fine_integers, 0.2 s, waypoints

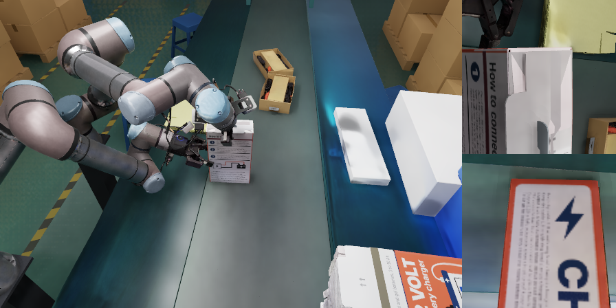R 606 211 113, 90 8 -43, -9 100 0, 69. L 682 182 310, 6 67 -74, -7 74 67, 87. Camera 789 -594 961, -10 70 -71, 99 14 0
60625,21113,11251,-904,20098,617,6925,68196,18187,30970,-632,28561,10971,8743

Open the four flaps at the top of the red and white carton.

60620,21109,11256,-903,20097,604,2869,68290,18499,30646,-709,28653,11015,8747
